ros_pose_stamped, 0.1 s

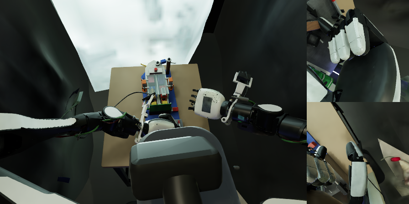R 368 -184 125, 2 -1 -100, -42 -91 0, 44, tips 42 108 67, 46 39 74, 22 75 5, 35 74 -9, 46 75 -28. L 327 -11 58, 15 -5 -99, -41 -91 -1, 33, tips 39 -102 73, 39 -44 75, 22 -73 14, 35 -74 -2, 50 -73 -16. Camera 22 43 765, 51 -3 -86, -4 -100 1
right_pose: {position: {x: 0.3680, y: -0.1842, z: 0.1255}, orientation: {x: 0.977, y: -0.215, z: 0.008, w: 0.002}}
right_gripper: {position: 0.0439}
right_thumb: {thumb_x: 0.0424, thumb_y: 0.1078, thumb_z: 0.0673}
right_index: {index_x: 0.0458, index_y: 0.0388, index_z: 0.0736}
right_middle: {middle_x: 0.0217, middle_y: 0.0745, middle_z: 0.0051}
right_ring: {ring_x: 0.0349, ring_y: 0.0744, ring_z: -0.0089}
right_little: {little_x: 0.0462, little_y: 0.0747, little_z: -0.0281}
left_pose: {position: {x: 0.3267, y: -0.0106, z: 0.0581}, orientation: {x: 0.975, y: -0.209, z: 0.077, w: 0.011}}
left_gripper: {position: 0.0327}
left_thumb: {thumb_x: 0.0389, thumb_y: -0.1024, thumb_z: 0.0726}
left_index: {index_x: 0.0392, index_y: -0.0441, index_z: 0.0746}
left_middle: {middle_x: 0.0219, middle_y: -0.0732, middle_z: 0.0137}
left_ring: {ring_x: 0.0355, ring_y: -0.0739, ring_z: -0.0019}
left_little: {little_x: 0.0505, little_y: -0.0732, little_z: -0.0161}

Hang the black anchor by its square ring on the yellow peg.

right_pose: {position: {x: 0.3682, y: -0.1844, z: 0.1255}, orientation: {x: 0.977, y: -0.215, z: 0.009, w: 0.002}}
right_gripper: {position: 0.0488}
right_thumb: {thumb_x: 0.0425, thumb_y: 0.1071, thumb_z: 0.0672}
right_index: {index_x: 0.0458, index_y: 0.0394, index_z: 0.0735}
right_middle: {middle_x: 0.0217, middle_y: 0.0746, middle_z: 0.0051}
left_pose: {position: {x: 0.3290, y: -0.0108, z: 0.0817}, orientation: {x: 0.974, y: -0.210, z: 0.086, w: 0.015}}
left_gripper: {position: 0.0000}
left_middle: {middle_x: 0.0219, middle_y: -0.0732, middle_z: 0.0138}
